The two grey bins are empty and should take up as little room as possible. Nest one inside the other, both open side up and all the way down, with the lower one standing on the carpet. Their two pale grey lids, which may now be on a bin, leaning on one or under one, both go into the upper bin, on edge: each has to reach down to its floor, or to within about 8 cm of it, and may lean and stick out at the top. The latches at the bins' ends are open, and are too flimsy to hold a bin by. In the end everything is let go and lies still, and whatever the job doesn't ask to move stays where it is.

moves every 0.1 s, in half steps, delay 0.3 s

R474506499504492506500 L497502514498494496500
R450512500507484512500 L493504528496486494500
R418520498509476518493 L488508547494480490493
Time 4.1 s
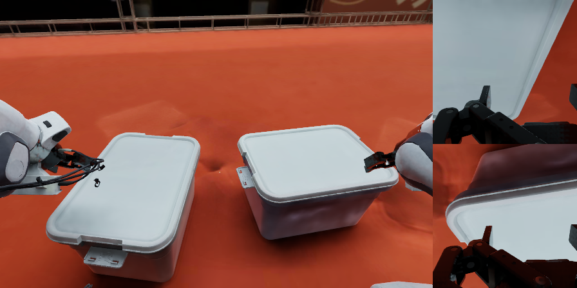C537 R619625383501588548400501501087e602582232 L397623383499587550400500500088e408582233

R408522498509472520493 L488508553493478488493
R392524499507464522489 L487510559493474486488
R386526499505458524494 L487510563491472486494
R382524499501454522490 L487514567491472486489
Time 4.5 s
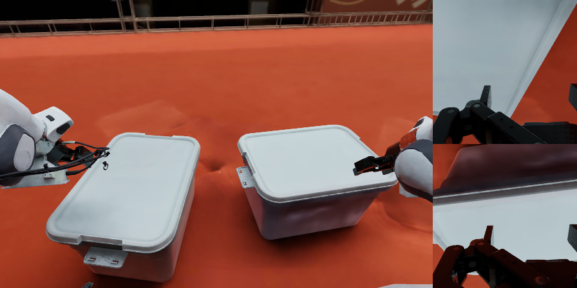C537 R605628382485585551402491485080e610585231 L395625390499589546401506486081e409574242

R384522499499454518494 L487512565491472486494
R388518499497454514490 L489512561493472486489
R388514499497454514494 L491512558493474486494
R386510495497452512490 L489514563493472486489
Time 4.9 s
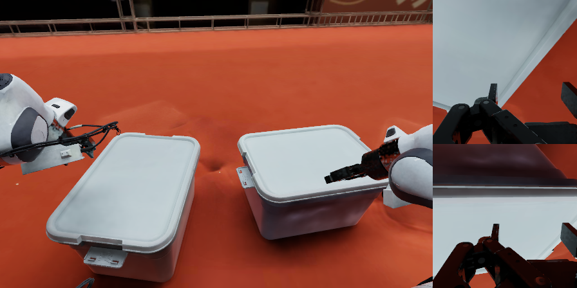C537 R581634381457580542414478455068e627584236 L392628403500591541407515465068e410564258

R381510491494452510493 L487514565491472486494
R379508487496454504489 L487512567491470484489
R379506487498456500493 L487510567491470484494
R377502483500460496490 L483506567491468484489
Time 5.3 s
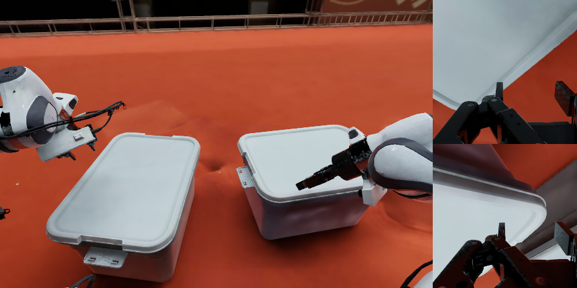C537 R557637378440577521436470429055e639575255 L389631415501593536419522446056e410558274

R379500479500464494494 L485504567491468482494
R379498475503468488490 L485504569491468482488
R381500471505472484494 L483504567491468484494
R381498469505474480489 L485502567491468484488
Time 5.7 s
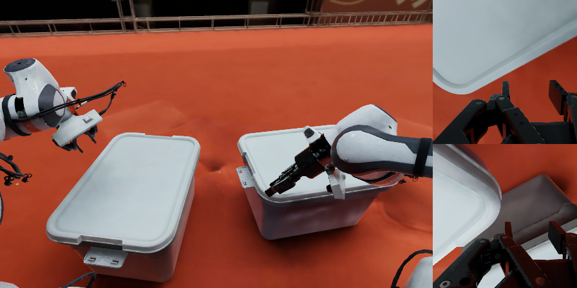C537 R535638375438578504457470415045e639566274 L386633427504595532434526429046e409556290

R383500469505476478493 L485502567491468482494
R387500471507478476488 L485506567491468482486
R389502469507480474493 L485510565491468484491
R403506472507484476480 L492516556491472488478
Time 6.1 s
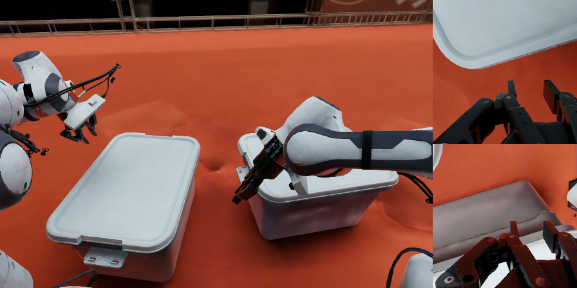C537 R507639367450586494475479405029e623558288 L382635442509596527460529413033e407557309

R415508478505488476485 L496522546493478488485
R441516487505492484489 L503532530496484492487
R458520492503494488500 L505540520498490494500
R482514497 L506524510
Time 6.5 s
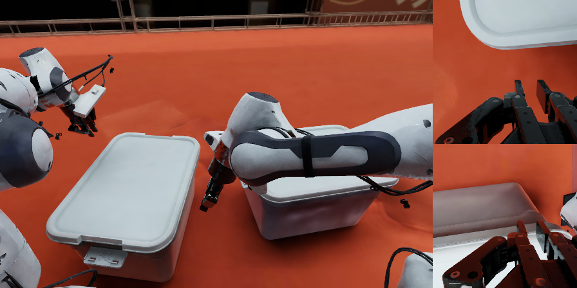C537 R486640360466594493484487402009e606555296 L380638454513596524482526405012e406561322

R494504500 L504506504
R502496500 L502496500
hold
hold
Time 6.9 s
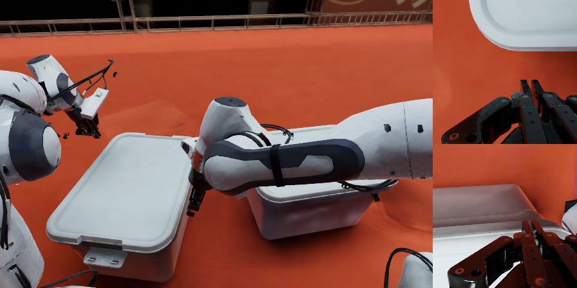C537 R480643359471596494487490401007e598556299 L381644456514596524487526404008e405563326

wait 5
R494522498 L506522496
R486546497 L514544491
R476564499 L520562493
R472566501 L520562497
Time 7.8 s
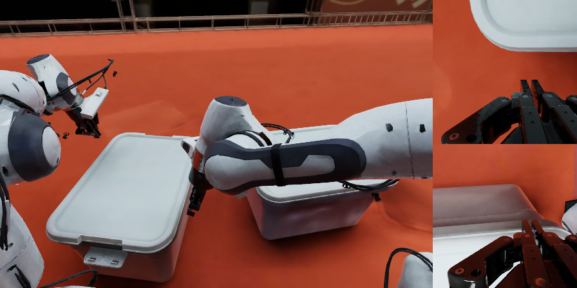C537 R481643359472596494486490401007e597556299 L381644456514596524487525404008e405563326

R476546499500502502500 L518546505500502500500
R476532493500506502500 L516534509500506500500
R461512480500514502500 L527512523500514500500
R447504472500520500500 L533502531502518500500
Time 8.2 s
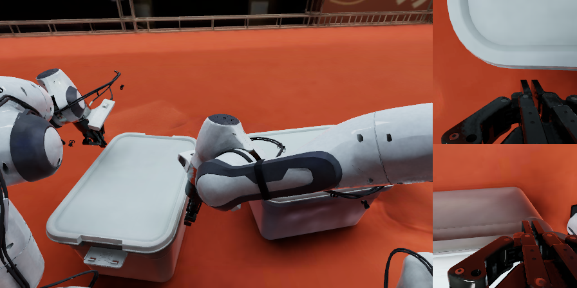C537 R478655359472596494486490402007e592557301 L385655455514596523486525404008e406563327

R439500471500522500500 L542496538500522500500
R433500473500524500500 L548498536500524500500
R435502477502524502500 L550500534498526498500
R433500477502526502500 L547500530500526498500
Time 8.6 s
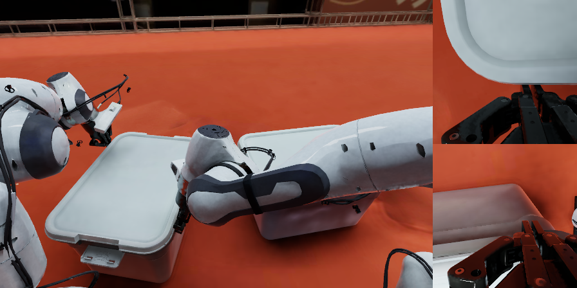C537 R469658353472596497473489404007e587558302 L391658460516596522474526407008e407566332

R433500479502526502500 L547498528498526498500
R433500483500526500500 L547498528500524500500
R435500487500524500500 L547498524498524500500
R440500491500520500500 L545500520500522500500
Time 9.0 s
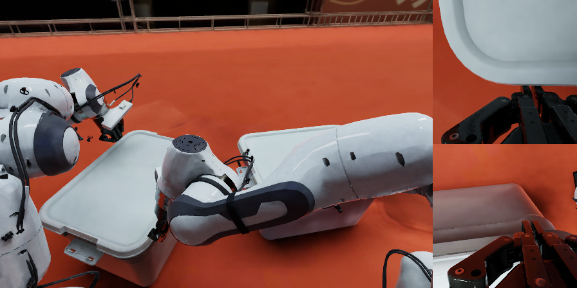C537 R457658348471596503456489411007e580560303 L401658467520596518457526413008e407569339

R454500494502516500500 L535500512498516498500
R462500498502512500500 L526498509498512500500
R484486501500506500500 L506474510498508500500
R500470504 L493448512
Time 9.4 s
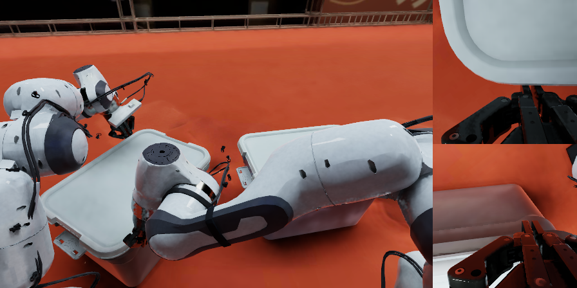C537 R446658345472596507443489419007e573562304 L409658471523596515445526421008e408573343

R510460506 L479422513
R512462501500498500500 L473418513
R506484498 L472428503502498500500
L468440493504498498500
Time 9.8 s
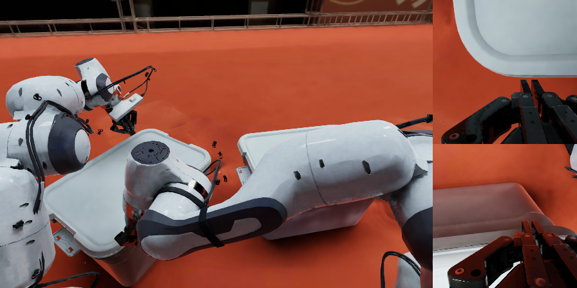C537 R445653346472596508441490420007e572563304 L409649473524596514442526423008e407574344

R484504503500502502500 L456458462512498495507
R472504507500504502500 L449466440516498493507
R454504512500508502500 L438482413524496491510
R445506514500510502500 L432488403528496491500
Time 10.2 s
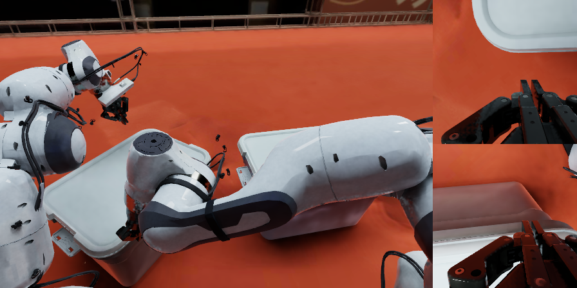C537 R445651346472596508441490420007e573562304 L402636472525595518443529423010e406570339

R431502517498514506500 L423498395529496487508
R425502519494516508500 L423500395529498485500
R421502523493518512500 L416498406529502483508
R421506523491518514500 L412498412529502483500
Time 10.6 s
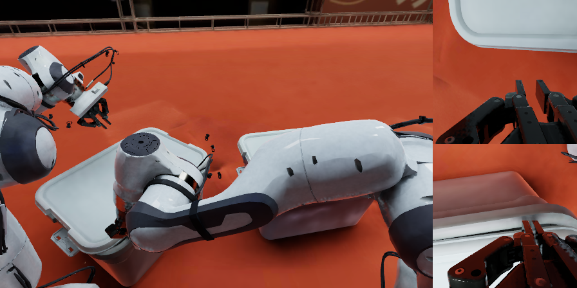C537 R437651348471595510436488424007e567565306 L390632456530590533447544427020e405561321

R423508527493518514500 L406492418529506479508
R425508529493518514500 L404492420529510477500
R425504531493518514500 L399496424531512473509
R425502535493518514500 L401502426531514469506
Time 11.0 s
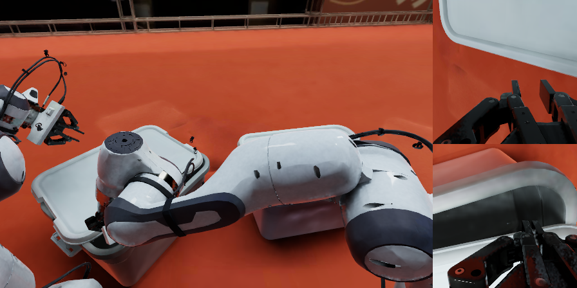C537 R422652353464593509428479434007e557572309 L372632437541576550454564439029e404557305

R428498537493518514500 L411520424533514467510
R428498537495518514500 L418530418535514466505
R439500533497516514500 L440546411535510468508
R447500528497514512500 L454552406535508468500
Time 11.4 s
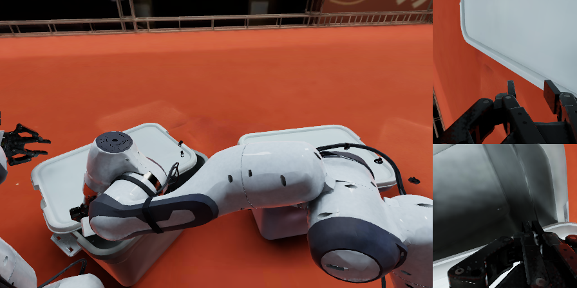C537 R406653360455589510422467447007e547583313 L349632418561550561468586461039e396559306

R461500522496510508500 L476554417531506473515
R469498519498508506500 L487554429527504475511
R484500511 L506546454521502481509
R494502502 L517538467519502483500
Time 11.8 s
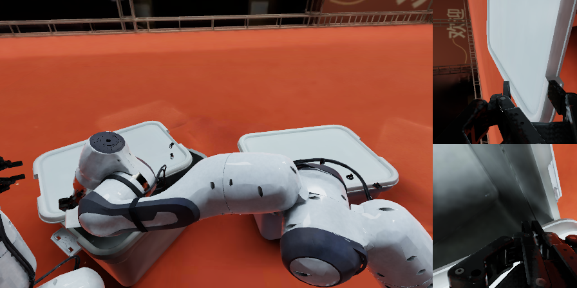C537 R396653366449585513420459456007e541591316 L339643399573519566487598486049e382565316

L532524497512502489500
L537516516506500494500
L525504517
L510500506
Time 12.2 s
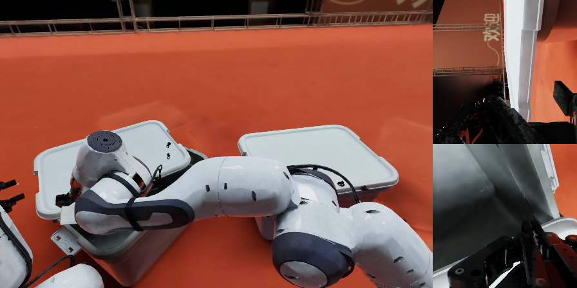C537 R394653368449585513420458458007e539595317 L341651392575503566498600498059e374570321

L496498494
hold
hold
hold
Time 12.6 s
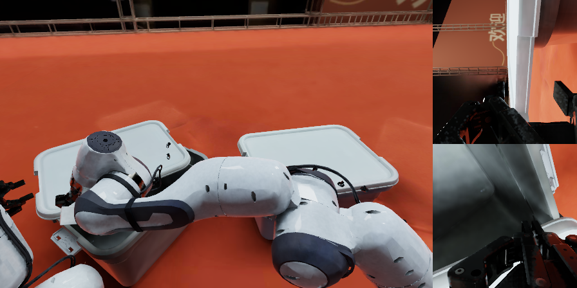C537 R394653368449585513420458458007e539595316 L345652394574500567500600500059e374571322

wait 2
R504476490 L516500507500498500500
R509452480 L533498517500494500500
R517432469 L546500534500490500500
R523434471 L548500544500488500500
R526454499496498500500 L536502540500492500500
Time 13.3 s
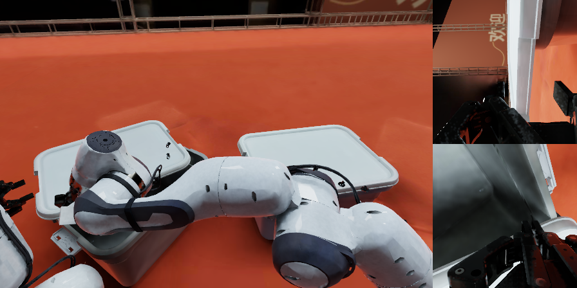C537 R394648366448584513420457458007e540592316 L348652395574500567500600500059e376569321

R529468525492496502500 L527502531
R541478556486492505500 L509500514500496500460
R547478568484490505500 L502502504500496500460
R558478582480488507500 L500502500500498500460
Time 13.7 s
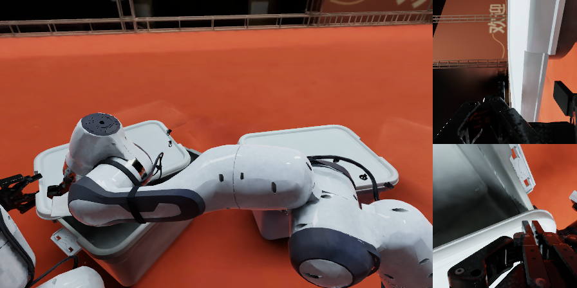C537 R399637365447584511421456458007e545586315 L356652403571500571500600500059e381566319

R564478589480488507500 L500500502500500500460
R570482597480488507500 L498500502500500500464
R572482595480488507500 L500502502500500500473
R572486591482488507500 L500502500500500500479
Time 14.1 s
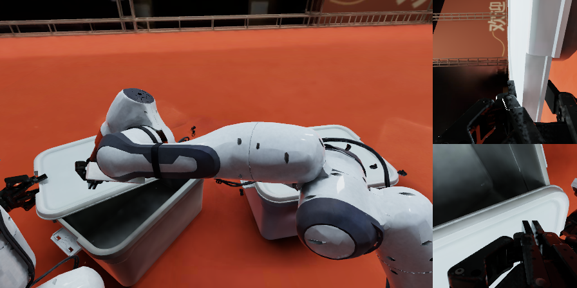C537 R410633382443582497426447459007e551584325 L356652403570500571500600500027e382566319

R576490593484490507500 L500502500500500500479
R582490586486492505500 L500502500500500500479
R586492582488492505500
R594494578492494502500
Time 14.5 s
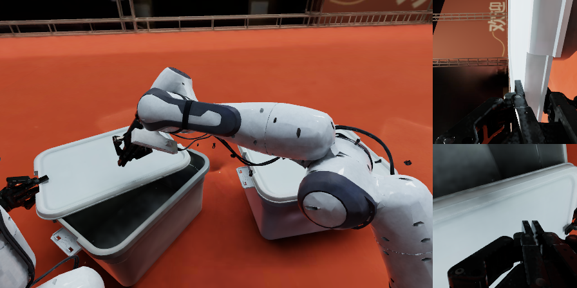C537 R427631403440578483431439462007e558586336 L356651403570500571500600500021e382566319

R597498574494498502500
R605500561498500500500
R612504551502502500500
R620508539506506498500
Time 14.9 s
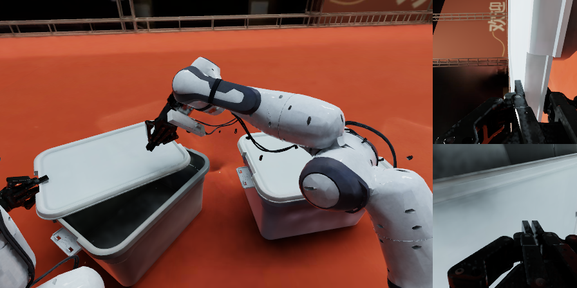C537 R446630421439576477433435464007e566586344 L356651403570500571500600500021e382566319

R622510535510508496500
R621514527512508493500
R621514523514510493500
R625516519516512491500 L498482500
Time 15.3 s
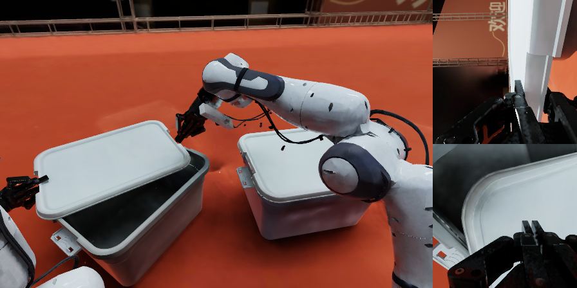C537 R471631431440578483430438464007e577578342 L356651403570500571500600500021e382566319

R625516515518512491500 L498462500
R625516515518512489500 L492430502498500502490
R625518517518514489500 L488406501498502502490
R625516519517512487500 L470392501496508506490
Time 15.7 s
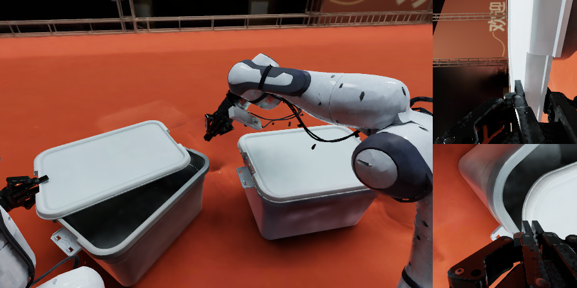C537 R493634436443582494425445464007e586569334 L356651403570500571500600500021e382565318

R625514519517512487500 L456388504496512506490
R623512525515512485500 L438386509493516512490
R623512529513512485500 L432386509493518514490
R620508535511510485500 L432392511491522518490
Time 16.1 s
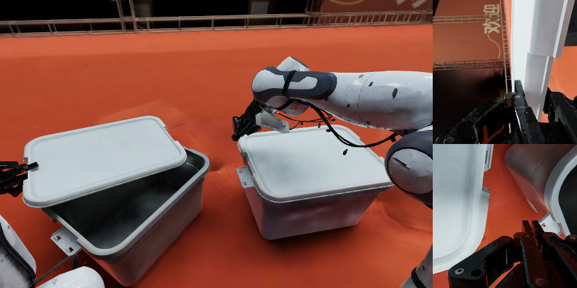C537 R523637442451586512416457466007e594562323 L350632405572507569494600497022e386562312

R618506541509510486500 L437392515489524519490
R616502549507508484500 L456398512489522523490
R612500553507508484500 L472398507491522522490
R609500563505506486500 L504406500493520522490
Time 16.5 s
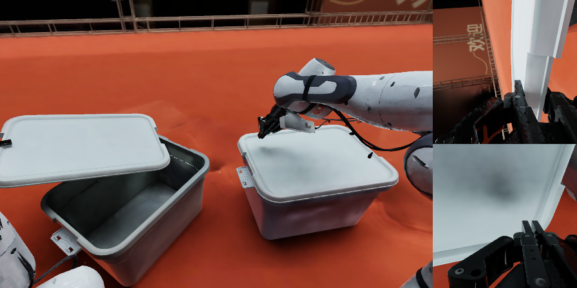C537 R545639448460589523411467470007e598560319 L338615407578520559481598493022e383564315

R609500565501506486500 L520412499493520522490
R605498569499506486500 L532430503493516520490
R603494572499506484500 L536440500495512516490
R601496574499504484500 L522468499498506508490
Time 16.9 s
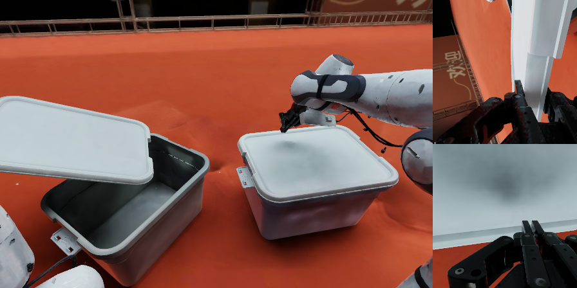C537 R573639462472591530405479475007e600562324 L335596410581539544460591492022e379567320

R601498576497504484500 L510482496
R600500578495504486500 L500490494
R598500578495504486500 L502488494
R585504570495502488500 L506484496
